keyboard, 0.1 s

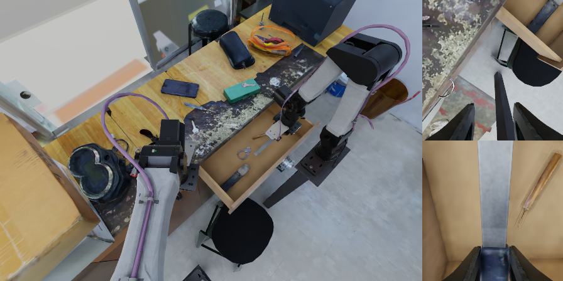R 310 829 468, -2 100 4, -68 -4 73, 23. L -82 600 180, 3 99 16, 99 0 -16, 31. Camera 764, 0 89 45, 100 0 0

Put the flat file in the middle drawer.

R> d3 f15 s4 k1 l1 x7 L> x1
